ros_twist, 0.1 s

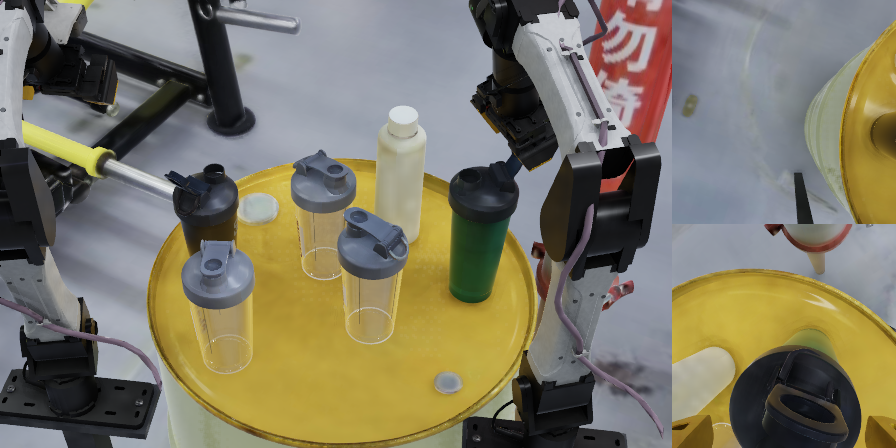R 289 -239 275, 27 -12 -95, -80 -57 -16, 61. L 271 357 310, 47 0 -88, 0 -100 0, 94. Camera -702 -127 1043, 72 9 -69, 12 -99 0

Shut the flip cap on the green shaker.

right_twist: {linear: {x: 0.007, y: -0.001, z: -0.027}, angular: {x: -0.03, y: 0.04, z: 0.01}}
right_gripper: {position: 0.060}
left_twist: {linear: {x: 0.000, y: 0.000, z: 0.000}, angular: {x: 0.00, y: 0.00, z: 0.00}}
left_gripper: {position: 0.094}
